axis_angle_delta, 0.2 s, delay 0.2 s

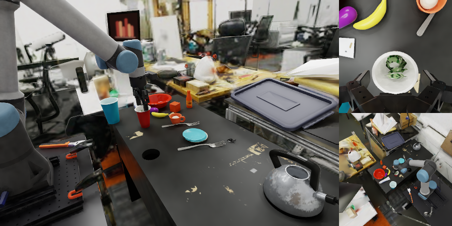R 484 175 108, 0 0 -100, 1 -100 0, 85. Camera 206 -642 462, 42 80 -43, 87 -49 -9

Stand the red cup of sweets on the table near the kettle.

position: 0.0 0.1 -3.4; rotation: 0.65 -0.38 -0.66 0.2
